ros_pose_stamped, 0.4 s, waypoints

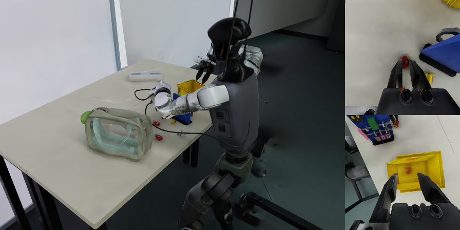R 284 -248 124, 20 48 -85, 92 -39 0, 41. L 336 -22 25, 16 -47 -87, -94 -33 1, 11. Camera -434 949 760, 51 -69 -52, -80 -60 0
right_pose: {position: {x: 0.2836, y: -0.2479, z: 0.1245}, orientation: {x: -0.802, y: -0.532, z: -0.226, w: 0.150}}
right_gripper: {position: 0.0412}
left_pose: {position: {x: 0.3365, y: -0.0224, z: 0.0253}, orientation: {x: 0.789, y: -0.557, z: 0.209, w: 0.152}}
left_gripper: {position: 0.0115}

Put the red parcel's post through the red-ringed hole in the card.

right_pose: {position: {x: 0.2800, y: -0.2127, z: 0.1398}, orientation: {x: -0.749, y: -0.534, z: -0.340, w: 0.195}}
right_gripper: {position: 0.0423}
left_pose: {position: {x: 0.3346, y: -0.0213, z: 0.0660}, orientation: {x: 0.790, y: -0.557, z: 0.206, w: 0.152}}
left_gripper: {position: 0.0000}
